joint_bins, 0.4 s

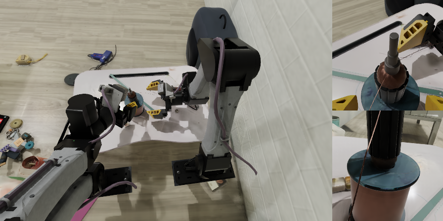R joints -1 127 37 26 -82 -72, 288 -14 67, 8 99 -12, 99 -7 14, 94. L joints -8 55 4 22 25 13, 254 70 141, 73 -53 -44, -59 -81 -1, 52. Camera -22 -4 650, 40 -11 -91, -13 -99 7

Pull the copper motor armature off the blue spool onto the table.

148 151 117 243 140 212 255 113 177 134 171 115 120 140
